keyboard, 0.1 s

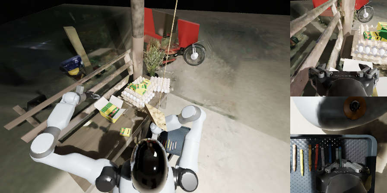R 137 1177 479, 10 99 3, -96 9 27, 7. L -425 813 780, 31 60 74, 92 0 -38, 102. Camera 1113, 2 73 68, 100 -2 0

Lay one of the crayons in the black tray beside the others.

R> d13 r1 s5 x5
